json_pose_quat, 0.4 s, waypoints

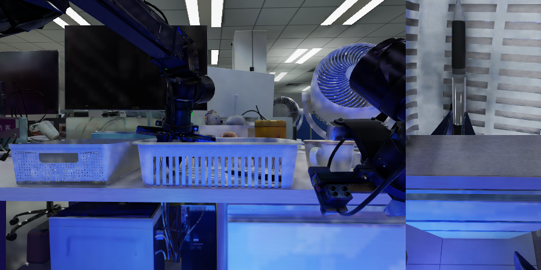R 285 -222 -9, 71 -1 -70, -2 -100 0, 86. L 473 59 22, 26 14 -96, -1 -99 -14, 9. Camera -31 -9 103, 100 1 -2, 1 -100 0
{"right": {"position": [0.285, -0.222, -0.009], "rotation": [0.003, 0.922, -0.011, 0.387], "gripper": 0.086}, "left": {"position": [0.473, 0.059, 0.022], "rotation": [0.071, -0.989, 0.016, -0.131], "gripper": 0.009}}

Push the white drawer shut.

{"right": {"rotation": [0.004, 0.922, -0.011, 0.386], "gripper": 0.088}, "left": {"position": [0.460, 0.054, 0.115], "rotation": [0.036, -0.981, 0.009, -0.192], "gripper": 0.000}}
